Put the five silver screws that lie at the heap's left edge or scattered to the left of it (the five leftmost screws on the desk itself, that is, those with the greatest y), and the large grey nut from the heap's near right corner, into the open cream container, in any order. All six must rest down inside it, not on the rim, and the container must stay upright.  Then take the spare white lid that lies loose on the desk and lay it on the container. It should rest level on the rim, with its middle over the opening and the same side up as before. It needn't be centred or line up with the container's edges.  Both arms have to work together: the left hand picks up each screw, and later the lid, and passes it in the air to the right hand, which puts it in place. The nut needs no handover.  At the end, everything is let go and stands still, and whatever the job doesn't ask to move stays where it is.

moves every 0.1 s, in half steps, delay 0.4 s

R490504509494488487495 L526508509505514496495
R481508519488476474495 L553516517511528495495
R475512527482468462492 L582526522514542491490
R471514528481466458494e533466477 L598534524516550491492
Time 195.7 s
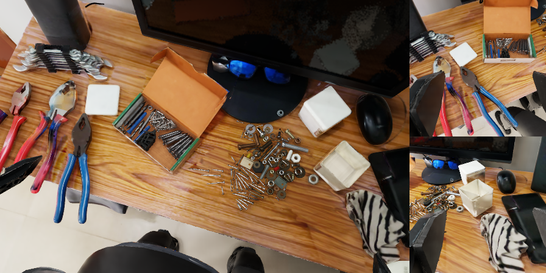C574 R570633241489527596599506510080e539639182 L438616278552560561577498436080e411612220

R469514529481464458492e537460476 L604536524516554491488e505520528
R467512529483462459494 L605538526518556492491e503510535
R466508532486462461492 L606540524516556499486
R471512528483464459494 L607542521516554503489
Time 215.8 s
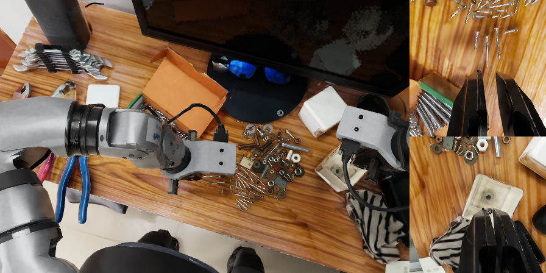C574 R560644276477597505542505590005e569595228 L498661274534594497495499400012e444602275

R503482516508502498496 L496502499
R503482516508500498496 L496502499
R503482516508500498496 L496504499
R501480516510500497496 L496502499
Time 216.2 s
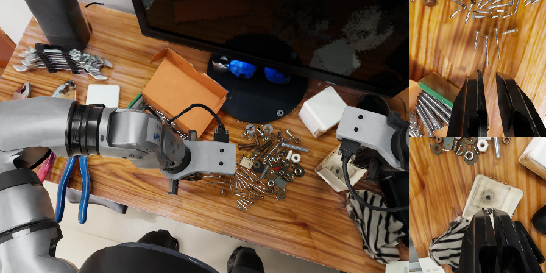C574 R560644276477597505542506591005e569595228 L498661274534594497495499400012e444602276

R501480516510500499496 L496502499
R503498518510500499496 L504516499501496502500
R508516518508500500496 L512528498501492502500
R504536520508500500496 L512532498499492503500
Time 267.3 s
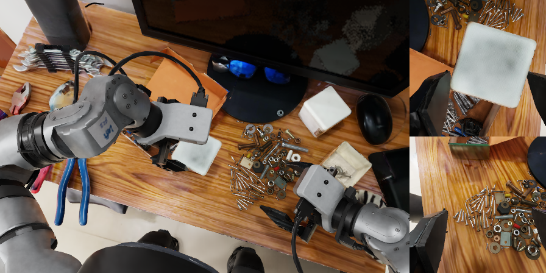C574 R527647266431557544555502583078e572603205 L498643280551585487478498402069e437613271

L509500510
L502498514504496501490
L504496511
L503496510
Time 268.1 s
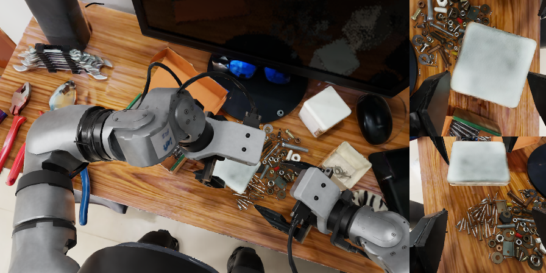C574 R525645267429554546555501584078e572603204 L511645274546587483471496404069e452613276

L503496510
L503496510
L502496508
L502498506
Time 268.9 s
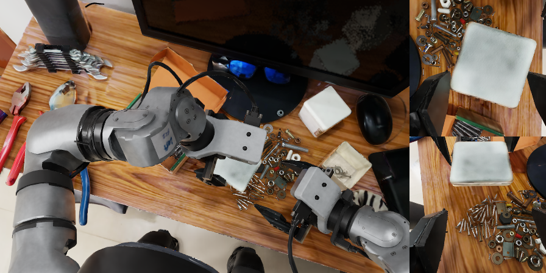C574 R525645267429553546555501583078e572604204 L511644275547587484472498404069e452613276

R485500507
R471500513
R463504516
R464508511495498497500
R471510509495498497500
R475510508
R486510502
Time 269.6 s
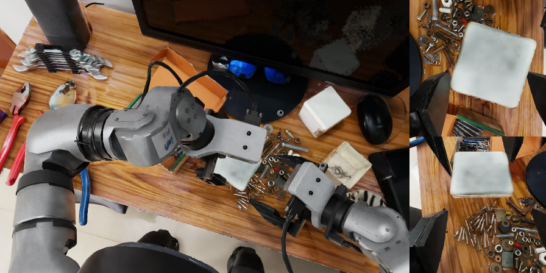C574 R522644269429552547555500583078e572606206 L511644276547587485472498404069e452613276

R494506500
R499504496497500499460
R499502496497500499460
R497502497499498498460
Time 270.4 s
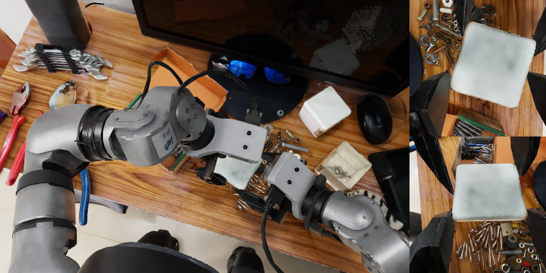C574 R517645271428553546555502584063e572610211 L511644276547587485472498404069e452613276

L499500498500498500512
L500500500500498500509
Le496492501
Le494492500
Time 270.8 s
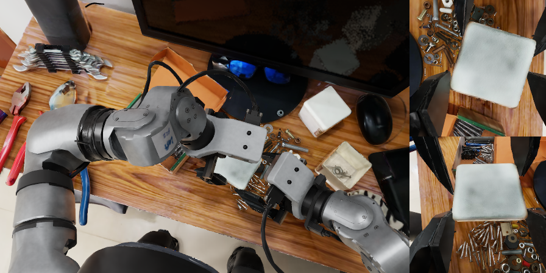C574 R517645271429553545555502584063e572610211 L511644276547587485472498404070e452613276

L498500494
L496502495
R519502488 L477490507
R539502477 L459478517497502499500
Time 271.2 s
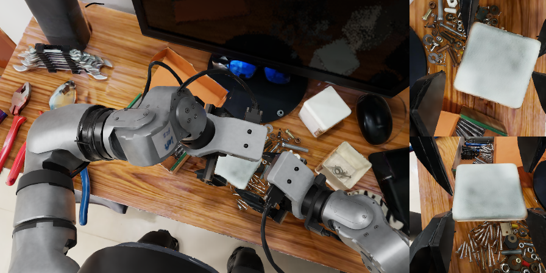C574 R517645271429553545555502584063e572610211 L511644276547587487473500404079e452612277

R575494485504510501490 L432468523494508487500
R601484500508522500490 L415464522490514474500
R619480513508530500490 L412462519489516466500
R624476522509534501490e493470471 L424456518491518463500
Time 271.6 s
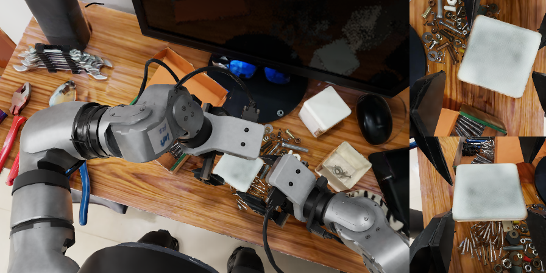C574 R519646269429555544555504583063e572608209 L509643278547587487474500403079e449611276

R630476526509536503490e495486478 L444460515494516468500
R636476525508538500490 L458466513497512476500
R622480523508536500490 L481478506498508486500
R610490516504534499490 L492486500498504492500
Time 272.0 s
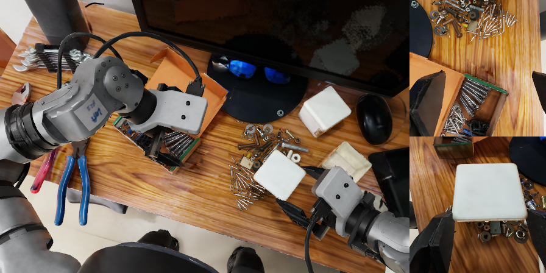C574 R537646267437556553566504575063e572600201 L493639283557580480471497404079e432609269

R575508512504528499490 L499492496
R548522506502524499490 L499494496
R524518503502514499490 L499496496
R515512500499506498490 L499496496e494488495
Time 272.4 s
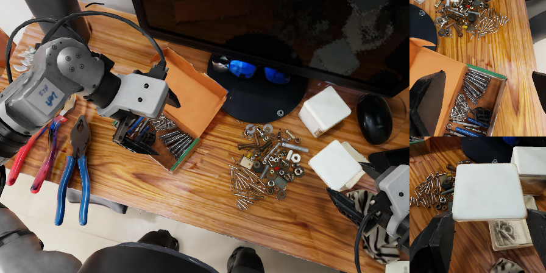C574 R557645270449554567580502560063e571598199 L486634286564573475465499406079e426608264

R510506499 L499496496e494488495
R508502500 L499498496
R508502498 L501500496
R508502498
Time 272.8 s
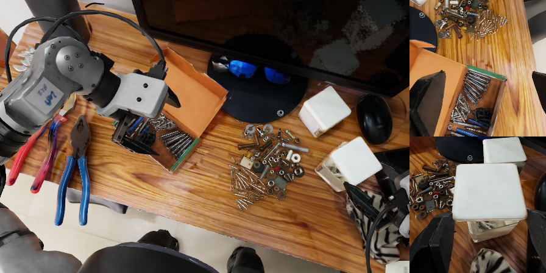C574 R564647272456553573587503550063e571601198 L486634286565572475464499407079e426608264

R508502498
R508504498
R508502498
R508502498
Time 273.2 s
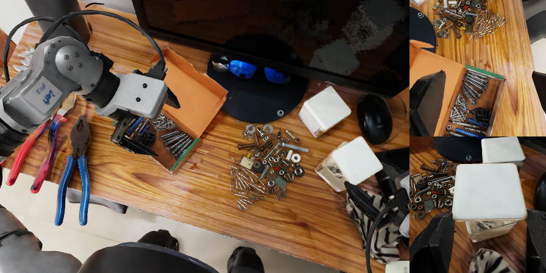C574 R564647272457553573587503549063e571601198 L486634285564572474464499407079e425607263

R506502498
R508502498
R508502498
R506522498
R506540500
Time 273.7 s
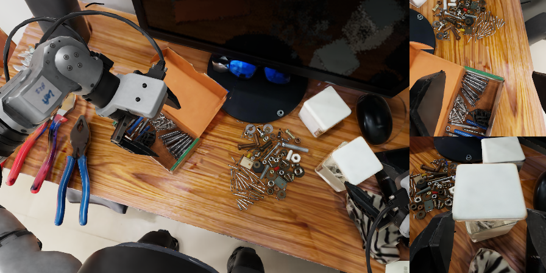C574 R564647272457553573587503549063e571601198 L486634285565571473464498407079e425607263

R508544500
R511540496496502495490
R509524495496502495490
R507512496
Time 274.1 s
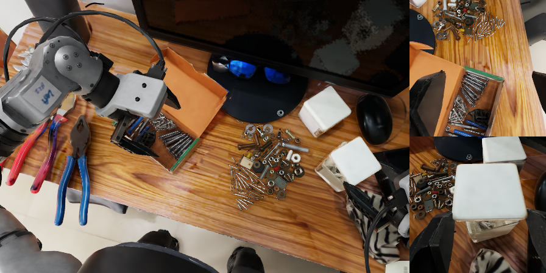C574 R564649272456551573587503550063e571603199 L486633285565571473464498407079e425607263

R506510494497500497517
R508510493497500497517
R508510493497502497514
R506508494
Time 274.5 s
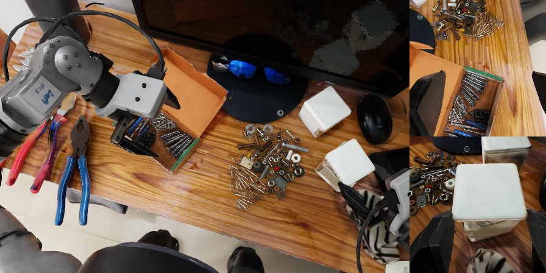C574 R564653273457552574587502549063e571607199 L486633285565571473464498407079e425607263

R506508494
R508510493
R508510493
R512490484
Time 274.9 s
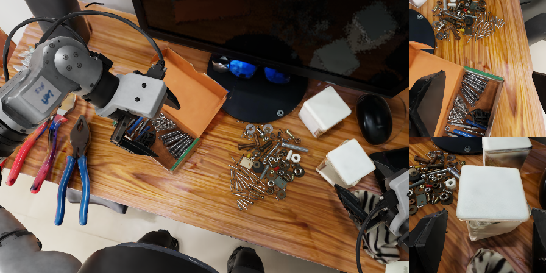C574 R564653273457552574587502550078e571607199 L486633285565571473464498407079e425607263

R518472476
R524448463
R526426463
R524430469509500501500
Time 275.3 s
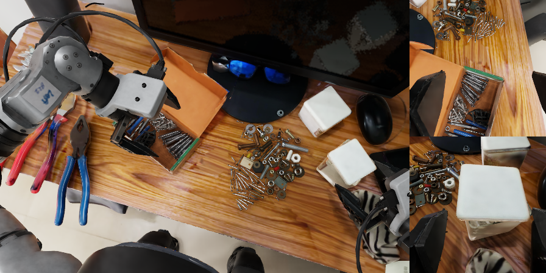C574 R565653272458553573587501549078e571604198 L486633285565571473464498407079e425607263

R517434486513498502500e488450502
R512450505515500502500e494486494
R512456519516500497500
R508466525513498494500
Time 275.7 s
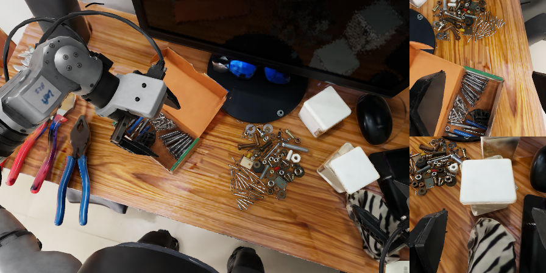C574 R570648262459559570588504548078e570595197 L486633285565571473464498407079e425607263

R509486510506500498500
R511496501
R511502496
R511502496
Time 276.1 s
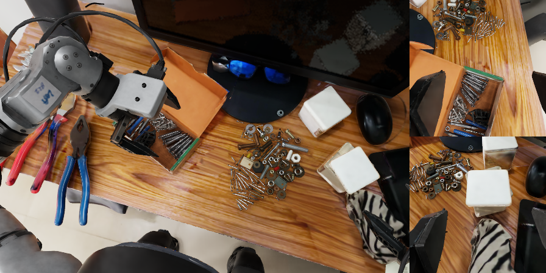C574 R570641261457555572587503549078e569589197 L486633285565571473464498407079e425607263

R511502496
R511502496
R511500496
R512500498
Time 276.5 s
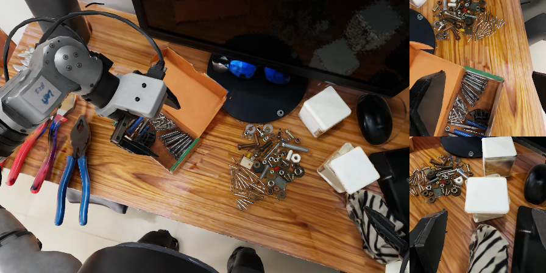C574 R570640262456554572586502550078e569588198 L486633285565571473464498407079e425607263

R512500498
R511502496
R510502497
R510502497
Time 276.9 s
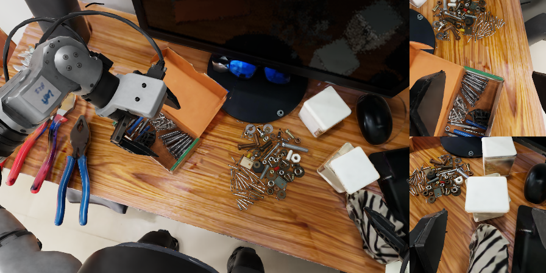C574 R570640262457553573586502550078e569588198 L486633285565571473464498407079e425607263

R510502497
R510502497
R510502497
R510502497
R510500497
R510500497
R510502497
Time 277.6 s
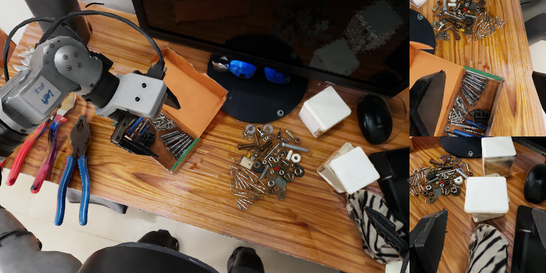C574 R570640262457554572586502550078e569588198 L486633285565571473464498407079e425607263

R509504495
R509506495
R510502497
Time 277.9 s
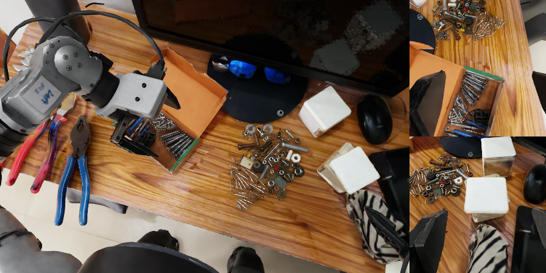C574 R570640262457553573586502550078e569588198 L486633285565571473464498407079e425607263

done
